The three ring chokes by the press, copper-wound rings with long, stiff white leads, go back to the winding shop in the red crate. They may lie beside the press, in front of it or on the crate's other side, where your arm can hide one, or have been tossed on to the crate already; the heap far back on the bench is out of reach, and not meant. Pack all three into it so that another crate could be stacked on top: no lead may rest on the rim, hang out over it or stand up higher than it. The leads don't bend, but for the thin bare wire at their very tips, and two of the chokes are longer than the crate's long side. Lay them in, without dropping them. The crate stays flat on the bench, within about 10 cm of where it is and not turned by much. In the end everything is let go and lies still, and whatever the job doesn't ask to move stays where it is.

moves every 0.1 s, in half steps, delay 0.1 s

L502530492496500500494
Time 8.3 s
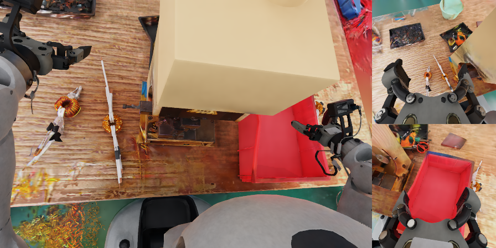C569 R637658312477558578596500529121e629646191 L461618331519557580597500477121e446632218

L507558484490500500494
L507546488492500500500e484486465
L507544488492502500500e476478465
L503562482488502501500
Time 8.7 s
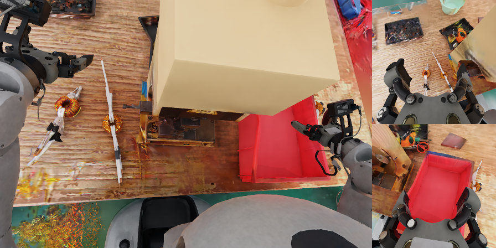C569 R637658312477558578596500529121e629646191 L462626329519560578597498477115e445632213

L507576480486500499500
L507576482486500499500
L507576482484502499500e489488475
L505576482484502499500e485484479
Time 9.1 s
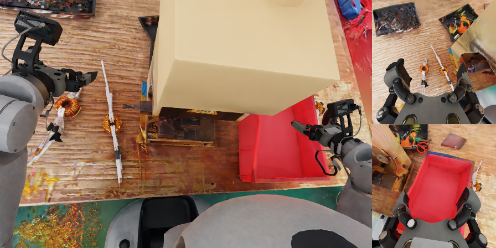C569 R637658312477558578596500529121e629646191 L463638326519566573597497477115e445631208

L501548486490500502500
L503548486490500502500
L505560486488502501500
L505576482484502501500
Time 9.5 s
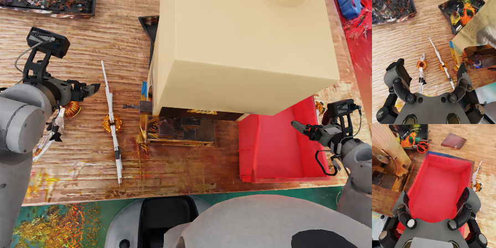C569 R637658312477558578596500529121e629646191 L463652322519573566597495477115e443629205

L503546488490500502500
L507546488488500501500e494494500
L507562484486500501500e494494504
L507574482484502501500
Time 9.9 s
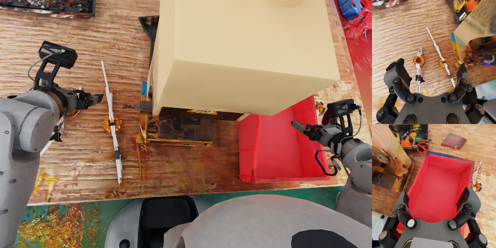C569 R637658312477558578596500529121e629646191 L464663320519578559597494477115e443629205

L505546488490502502500
L506542490490502502500
L509558486486502503500
L513572481482502503500
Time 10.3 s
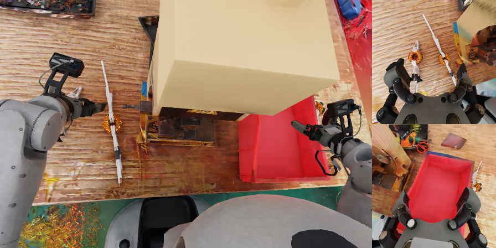C569 R637658312477558578596500529121e629646191 L465672317519583553597493476115e443629206

L511544488490500502500
L513542489490500502500
L515556485488502501500
L519562481486502501500
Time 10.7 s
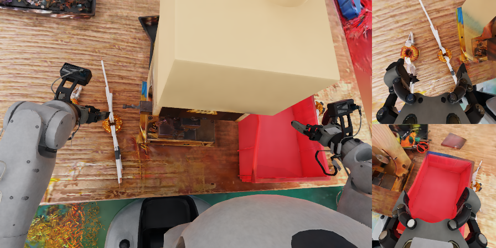C569 R637658312477558578596500529121e629646191 L467683314517588545597493476115e444630207

L515544489490500502500
L514534491492500502500
L512530491494502502500e500500508
L512528491494502500500e498498506
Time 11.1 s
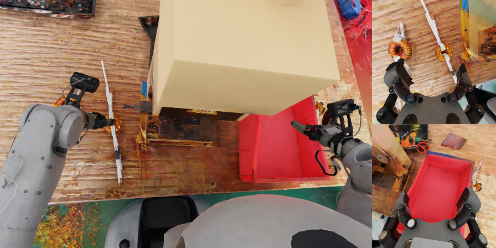C569 R637658312477558578596500529121e629646191 L470694311516591537597492476115e446632209

L508522492
L508518494496500502500
L506516494
L508512496
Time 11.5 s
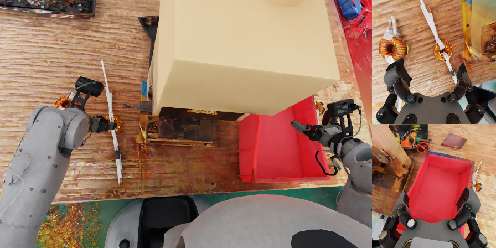C569 R637658312477558578596500529121e629646191 L472698309516593534597492476115e446632210

L506512498
L506514496498500500500
L504514496
L504508498496500500500
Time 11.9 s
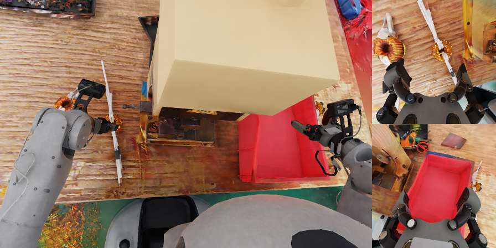C569 R637658312477558578596500529121e629646191 L473700309516593534597492476115e447633210

L504504500
hold
hold
hold
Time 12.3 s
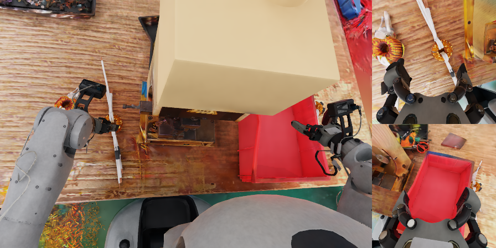C569 R637658312477558578596500529121e629646191 L473701309516593532597492476115e448633211

hold
L522520507498500500488
L541536514496500502488
L536528512498502500493
L524526509498502500500
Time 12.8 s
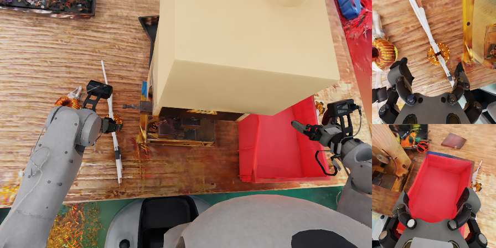C569 R637658312477558578596500529121e629646191 L477705310515594531597492476104e450636214

L516532509
L520532507
L514526505
L508516504
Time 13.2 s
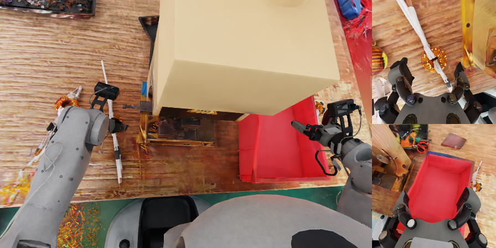C569 R637658312477558578596500529121e629646191 L481711311515594530597492476104e454638217

L504514502
L502514502
L502514500
L502512502
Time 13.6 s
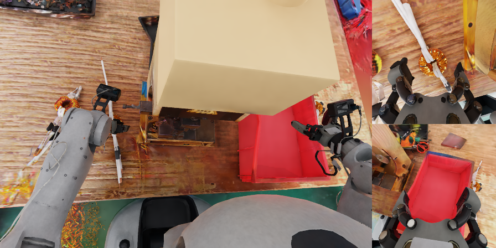C569 R637658312477558578596500529121e629646191 L483715312515594530597492476104e455639217

L502512502
L502512502
L502512502
L502506502
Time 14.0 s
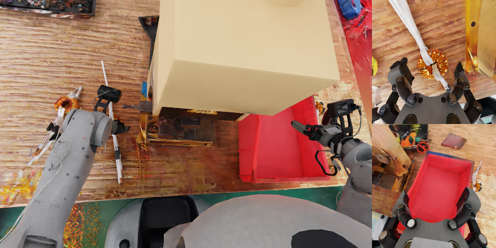C569 R637658312477558578596500529121e629646191 L483718312515594530597492476104e456639218

hold
hold
hold
hold
L500500500500502500460
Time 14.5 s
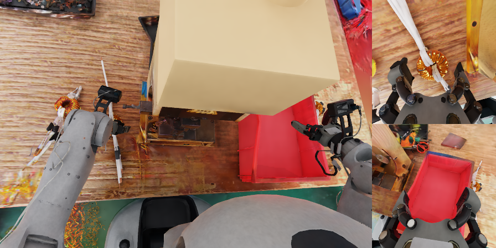C569 R637658312477558578596500529121e629646191 L483718312515594530597492476104e456639218

L500500500500500500460
L498500500500500500460
L502500498498500500460
L502500498498500500460
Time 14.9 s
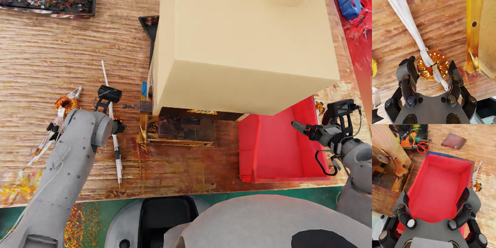C569 R637658312477558578596500529121e629646191 L483718312515594530597492475076e456639218

L502500500500500500460
L500500500
hold
L502500500
L500500500
L482474493500492500490
L465448486500486500490
L455434474504474500490
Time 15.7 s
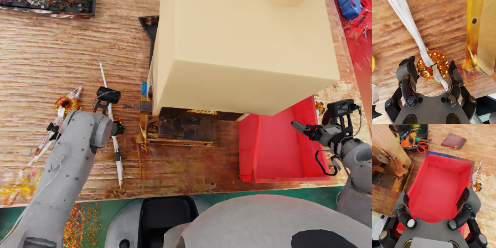C569 R637658312477558578596500529121e629646191 L482716310515595528597491479076e455639215

L460436456504464500490
L487456435502466500490
L505468436502468502490
L510480456502478500490
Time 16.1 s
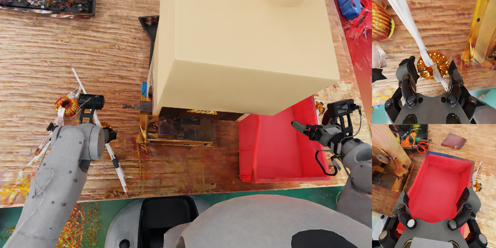C569 R637658312477558578596500529121e629646191 L476706299506595532600492504076e453636203

L520484459502480500490
L522484453502472504490
L528486457500478502490
L534492455500478500490
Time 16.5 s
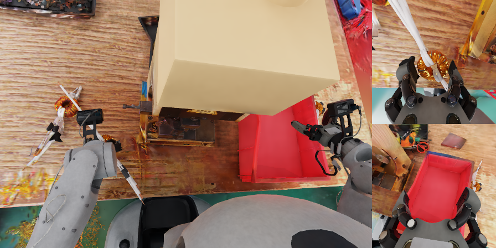C569 R637658312477558578596500529121e629646191 L480704288499595532597493522076e457636193

L536490454500472502490
L538494460500478500490
L540496464500478500490
L542498458498470502490
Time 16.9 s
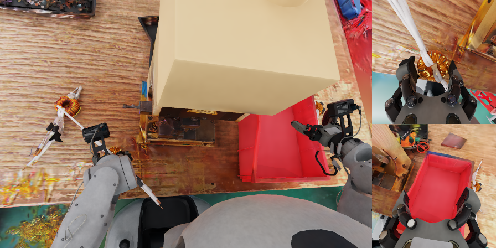C569 R637658312477558578596500529121e629646191 L487703278493595530592495540076e463637187

L541498468498480500490e578514465
L541506472500480500490e598512458
L540514464498468500490
L538516466498476500490
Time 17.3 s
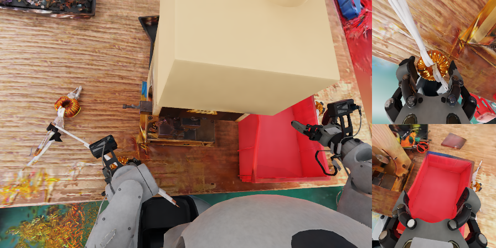C569 R637658312477558578596500529121e629646191 L494704272487595527584496554076e476639181

L525522481500484500490e577496475
L515528489500488502490e583494480
L513528487498486500490
L508522490498490500490
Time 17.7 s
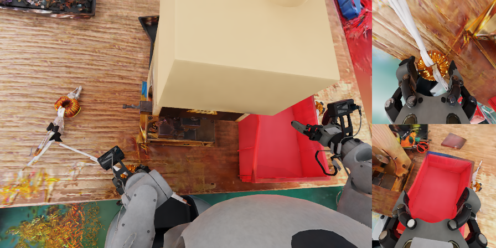C569 R637658312477558578596500529121e629646191 L501710265484596523576497565076e492638176

L502512496e554492492
L498510500e562490491
L496512500500494502490
L494514500
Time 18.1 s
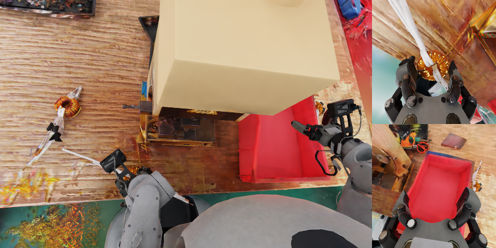C569 R637658312477558578596500529121e629646191 L502713264484596522574497567076e501636174

L496510504e530494501
L496508506e528496501
L496508502500496500490
Re500500500 L496504502e490504502
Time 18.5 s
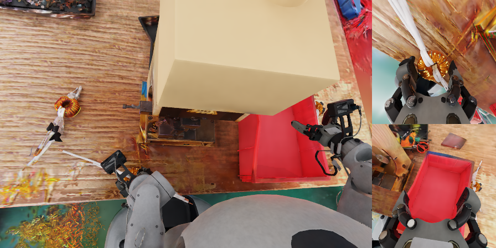C569 R637658312477558578596500529121e629646191 L502716264483596521573498569076e505636175

L498504504
L496502508
L496500506
L496498506
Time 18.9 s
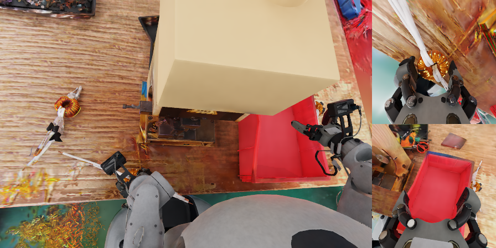C569 R637658312477558578596500529121e629646191 L503717263483596521572498569076e505636175

L496498506
L496498506
L496496506
L496498504
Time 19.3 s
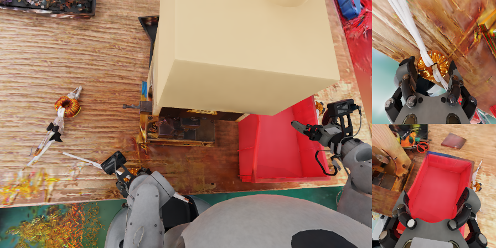C569 R637658312477558578596500529121e629646191 L503717264483596521572498569076e505636175

L496498504
L496498504
hold
hold
hold
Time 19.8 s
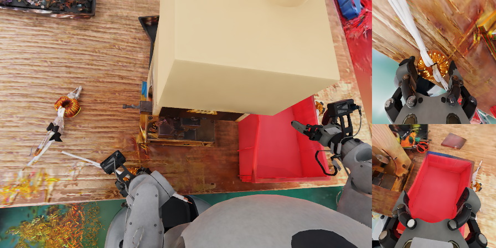C569 R637658312477558578596500529121e629646191 L502717264482596521572498569076e504636175

hold
L500500500500500500524
L500500500500500500524
L502500498500500500520
L502504494
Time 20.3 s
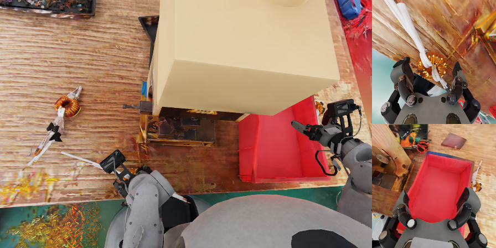C569 R637658312477558578596500529121e629646191 L502717265482596522572498569096e504636175

L502504494
L502502496
L502502498
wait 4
R491504486496490498489 L498472502500502500500
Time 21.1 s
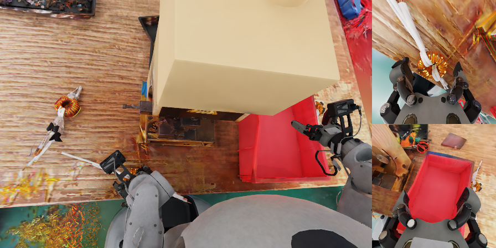C569 R637658312477558578596500529121e629646191 L502717264482596522572498569099e504636175

R479510471492480498489 L492442504502504500500
R478512465490476496493 L473434517506510502500e509490488
R478512463490476494500 L461440522504516504500e508496496
R480510465492478494500 L457446520502512504500
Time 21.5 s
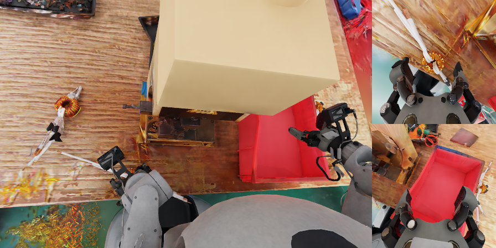C569 R633660307467563571591500542111e634643189 L499707266484596524577497564099e503635174

R478512465492478496500 L449454530506516504500
R476514465490476494500e547470482 L438462535506520504500
R476512465490476494500e553464482 L434466535504520504500
R470514463490476494500 L432472539506520504500
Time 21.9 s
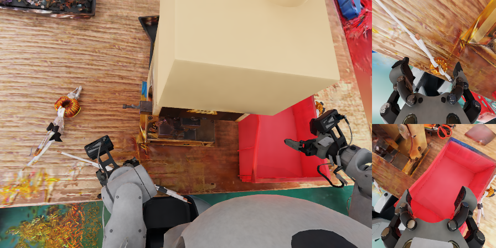C569 R628662301460567562584500554111e639639186 L491700270486595527584497554099e498637175

R470514463492476492500 L430476541506520504500e455514524
R468514463492476494500e545464488 L430478539504520504500e453514526
R466514462492476494500e550460492 L432482541504520504500
R464518460490474492500 L430486541504522504500
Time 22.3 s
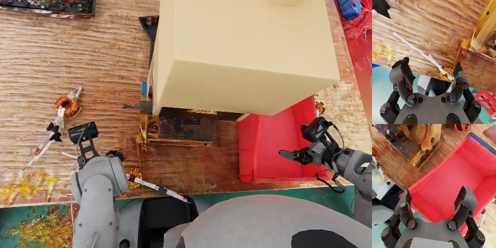C569 R621665293453573550572500569111e648633184 L478695279490594532593497538099e487640180

R464514462492474492500 L432488541504522504500
R462514464492476492500 L430490541504520504500
R458516464492476492500e544468510 L432492543502520504500e424494535
R458516464494476492500e549464514 L432492543502518504500e418488536
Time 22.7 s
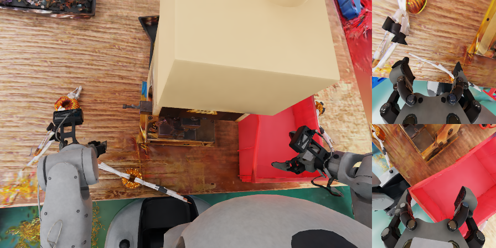C569 R613668286449578537560501580111e654628184 L466693287495594535598497521099e476641187

R456518462494474490500 L430494545504520504500
R450518462494474492500 L432496545502520502500
R447516466494476492500 L432498543502518502500
R443518467494476490500e538488548 L436498543502516502500e434476537
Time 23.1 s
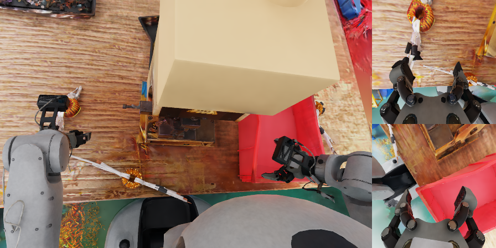C569 R605671279449582526547501589111e661624187 L455693295499593536600498507099e463640193

R437518469496474492500e541492560 L438500541502514502500e432470537
R439520469496472492500 L440500539502516504500
R439520473496476492500 L467500523500510502500
R435518479498478492500 L488498509
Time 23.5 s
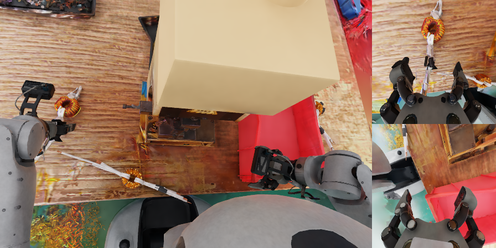C569 R591676272451586513529502596111e667625198 L442693303503593537600499494099e451635201

R433518481498478492500e493534572 Le482486499
R454510490500486496500e504514556 Le478482497
R458510494500488496500
R444518492498486494500
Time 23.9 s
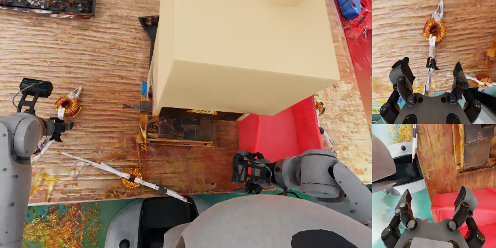C569 R581679268454588506518502598111e666629209 L442693304503593537600499494099e449633202

R426518489500484498500e457546558
R448508496500488500500e486518551
R454510496500490498500 Le480482497
R442516497500490498500 Le478480497
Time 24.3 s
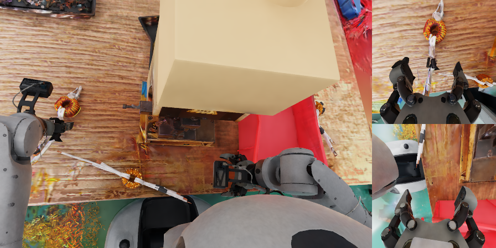C569 R570683266457590501508503600111e659637219 L442693304503593537600499494099e448633202

R424518493498488500500e450534554
R450510498500492500500e478512555
R454510502502492498500
R442516499502492498500
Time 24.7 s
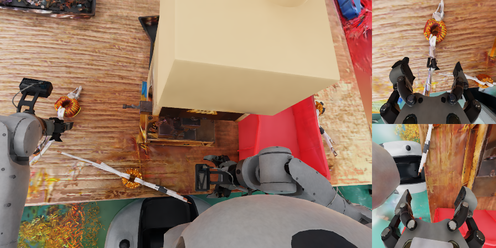C569 R559686264458591498502504600111e653642227 L441693304503593537600499494099e446631202

R424516497500490500500e446520550 Le484486499
R450510498500494500500e474504553 Le484484499
R452510504500494500500
R440516501500494500500
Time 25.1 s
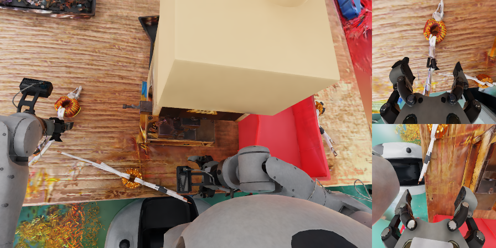C569 R548689264459591496497503600111e644645235 L441693304503593537600499493099e444629202

R426516499500494502500
R450508498e472498541
R450508500500496502500e474494547
R444516508
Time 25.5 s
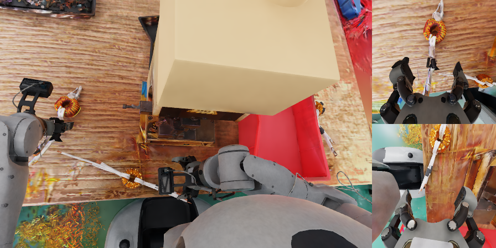C569 R536692263459591494494504600111e635648241 L441693304503593537600499494099e444629202

R428518503500498502500 Le488488499
R450508500 Le486488499
R452508500500498504500e469494529
R440514503e461492532
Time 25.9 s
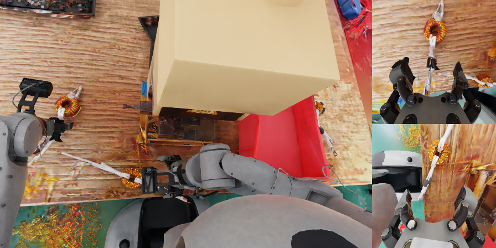C569 R526695264458591493493504600111e626648245 L441693304503593537600499494099e443628202

R438516503502498502500
R452508502
R462506500500500504500
R464506502
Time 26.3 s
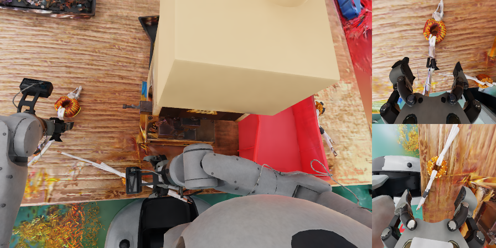C569 R514698265456590493492503600111e618648250 L442693304503593537600499494099e443628202

R468508501e477492517
R472504501500502502500e481492519
R480504503
R484504501 Le490490500
